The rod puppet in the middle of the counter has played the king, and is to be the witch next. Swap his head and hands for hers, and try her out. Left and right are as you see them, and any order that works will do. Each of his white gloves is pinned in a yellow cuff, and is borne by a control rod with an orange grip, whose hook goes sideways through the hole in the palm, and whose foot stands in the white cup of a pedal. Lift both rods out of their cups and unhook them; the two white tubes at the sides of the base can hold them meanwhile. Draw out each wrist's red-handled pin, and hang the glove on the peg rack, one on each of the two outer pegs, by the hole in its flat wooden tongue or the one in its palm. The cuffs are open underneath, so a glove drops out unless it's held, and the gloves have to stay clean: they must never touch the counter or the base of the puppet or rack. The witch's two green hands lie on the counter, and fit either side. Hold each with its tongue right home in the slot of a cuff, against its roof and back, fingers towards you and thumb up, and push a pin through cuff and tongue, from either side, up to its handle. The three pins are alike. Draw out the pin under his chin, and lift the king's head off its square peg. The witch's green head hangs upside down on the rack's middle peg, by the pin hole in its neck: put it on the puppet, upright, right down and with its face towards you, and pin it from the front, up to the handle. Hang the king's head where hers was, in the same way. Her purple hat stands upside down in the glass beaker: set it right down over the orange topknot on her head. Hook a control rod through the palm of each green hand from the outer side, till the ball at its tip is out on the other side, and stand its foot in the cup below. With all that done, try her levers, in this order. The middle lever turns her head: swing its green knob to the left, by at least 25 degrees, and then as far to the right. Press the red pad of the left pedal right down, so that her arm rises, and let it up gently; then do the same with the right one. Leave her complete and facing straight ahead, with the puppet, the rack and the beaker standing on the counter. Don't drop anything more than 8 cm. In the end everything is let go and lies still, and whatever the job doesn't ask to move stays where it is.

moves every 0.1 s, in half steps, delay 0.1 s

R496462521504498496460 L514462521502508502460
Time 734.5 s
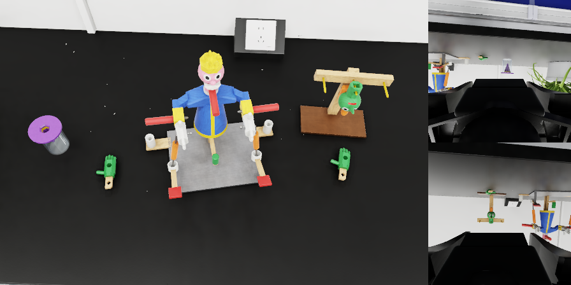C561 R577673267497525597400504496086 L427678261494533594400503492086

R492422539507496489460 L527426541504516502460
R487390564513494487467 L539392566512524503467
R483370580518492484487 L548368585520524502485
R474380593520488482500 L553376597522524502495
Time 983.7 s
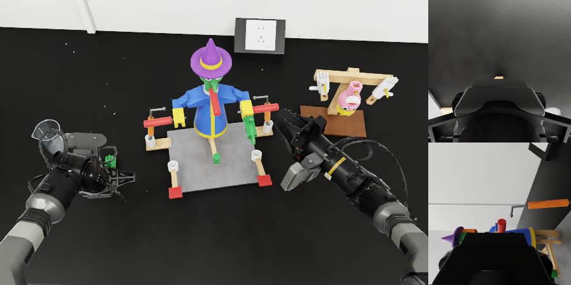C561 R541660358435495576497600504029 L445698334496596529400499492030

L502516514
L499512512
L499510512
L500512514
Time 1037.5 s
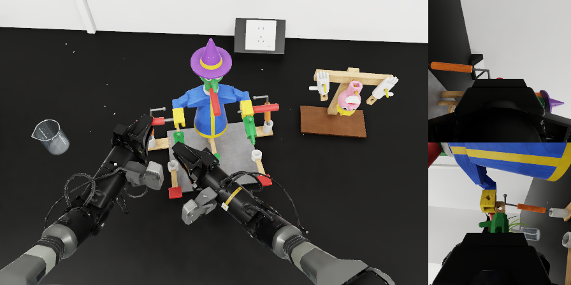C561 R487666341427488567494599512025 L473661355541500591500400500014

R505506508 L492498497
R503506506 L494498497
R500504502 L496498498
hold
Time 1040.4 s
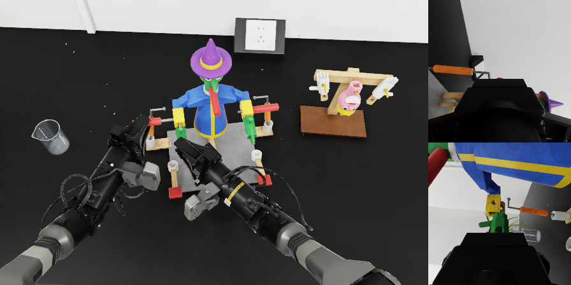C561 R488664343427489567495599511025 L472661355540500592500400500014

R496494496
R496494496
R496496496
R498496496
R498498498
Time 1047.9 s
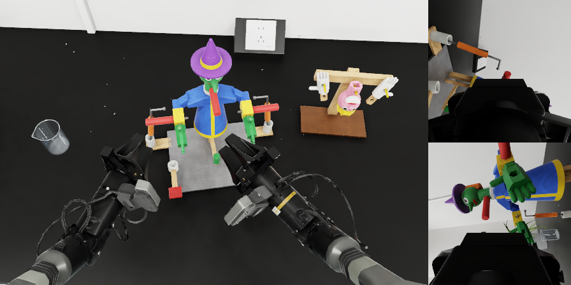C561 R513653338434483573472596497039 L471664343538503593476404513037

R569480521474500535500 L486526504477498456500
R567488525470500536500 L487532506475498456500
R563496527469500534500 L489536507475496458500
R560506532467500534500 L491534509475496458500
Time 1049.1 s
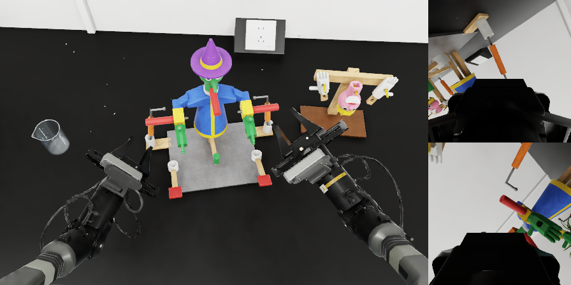C561 R541652352449488585425555463039 L468673348533512594419453535037

R528586553459506527500 L495532525477494458500
R518590552461506526500 L497528527480494464500
R511588549464506522500 L501524526485494471500
R506574540472504517500 L500520522490496479500
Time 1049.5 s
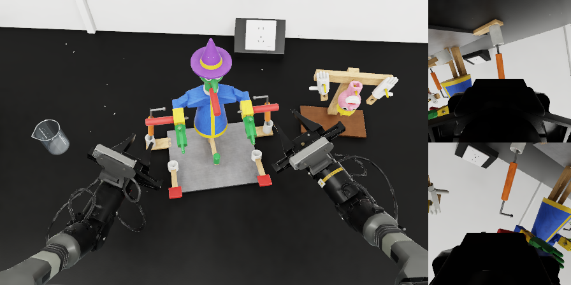C561 R544665359453499588417534456039 L467677352532516594409476535037

R500560534477504515500 L504516518493498487500
R495548529483504512500 L506512515495500492500
R493542525487502509500 L506508513
R492536523489502507500 L507506511498502498500
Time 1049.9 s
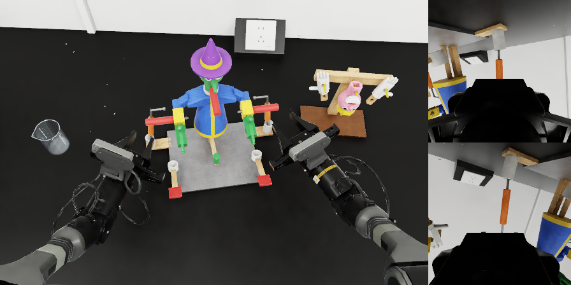C561 R545673364455505589413522455039 L467680356531517594407486533037

R490532519490500505500 L507506509
R491522513492500503500 L505504506
R491518511494500503500 L504504502
R489518511 L504502500
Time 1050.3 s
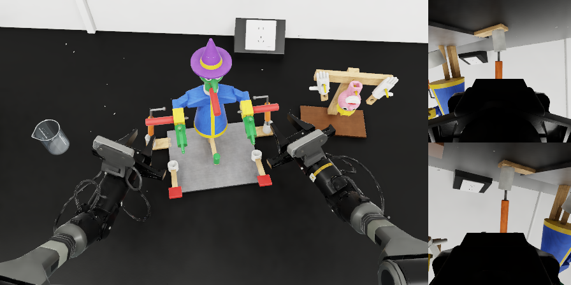C561 R545677366456508589412517455039 L468680357531517594406487533037

R485518514496500502500 L504502498
R486520516494500503500 L504502498
R489516513 L504502498
R493512509 L504502498
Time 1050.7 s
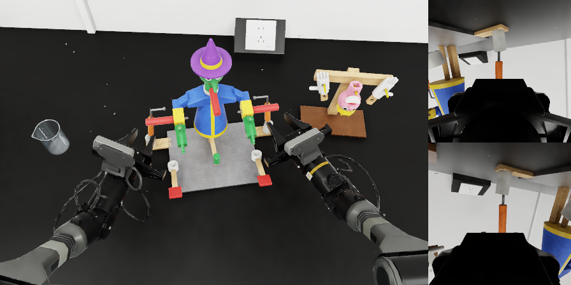C561 R543679368455509589412515454039 L468680357531517594406487533037

R494508505
R494506503
R494506503
R496504502
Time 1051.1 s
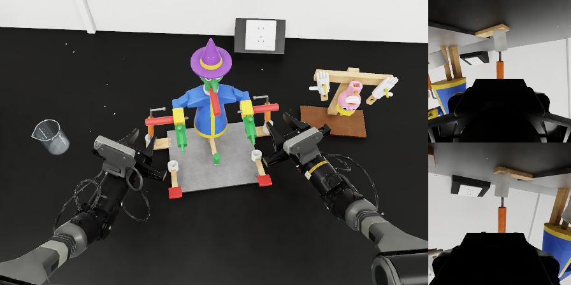C561 R543680368455510589412514454039 L468680357532517593407487534037

R498504502
hold
hold
hold
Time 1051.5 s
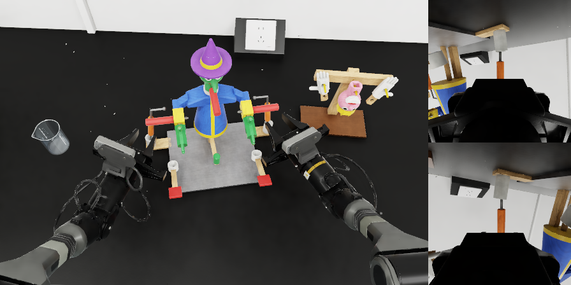C561 R543681368455510589412514454039 L468680357532517593407487534037

hold
R493500511 L503502512
R486500522 L509504525
R488500519 L507500523
R488502519 L509498523
R488500519 L511496523
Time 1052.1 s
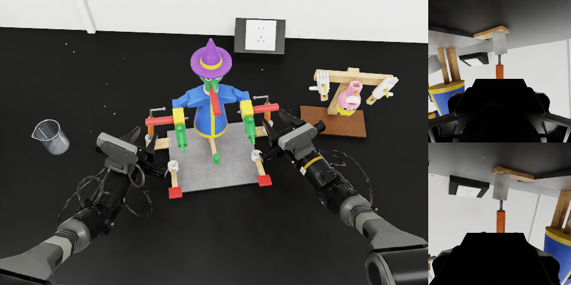C561 R541681371455510589412515454039 L469682360531518593407486534037

R490500519 L511496523
R491498513 L510496515
R493498511 L509494513502502498500
R493498513 L512492515
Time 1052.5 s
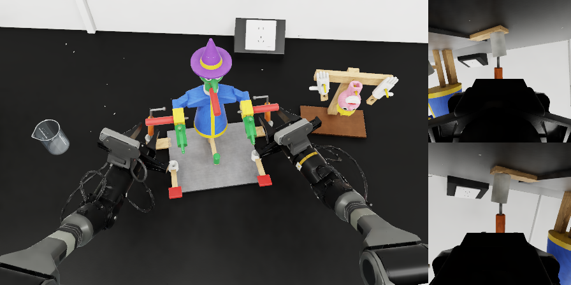C561 R539682374456510589412515454039 L469683363531518593407486534037

R493496513 L512492517
R492496515 L512490517
R493496511 L510490515
R495496507 L509490509
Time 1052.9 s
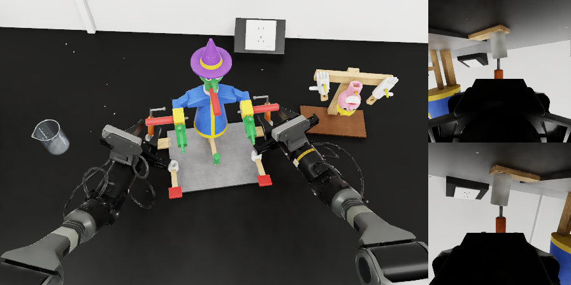C561 R538682377456510589412514455039 L470683365532517593407486534037

R496496502 L509490505
R498494500 L508488501
R500492498 L508486501
R500492498 L508486501
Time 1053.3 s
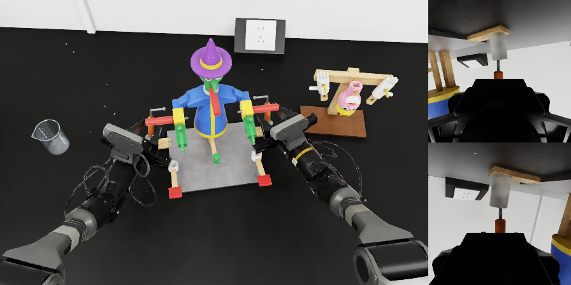C561 R538682377456511589412514455039 L470684366532518593407486534037

R500492498 L508486501
R500492498 L506486501
R500494498 L504490502
R500494498 L500492500
R500494500 L500492500
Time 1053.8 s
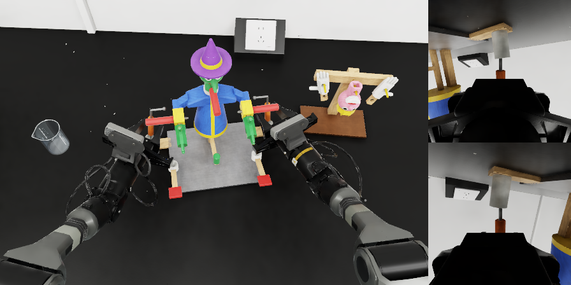C561 R538682377456511589412514455039 L471683366532517593407487534037

R498496500 L500494500
R498496500 L500494500
R500498500
hold
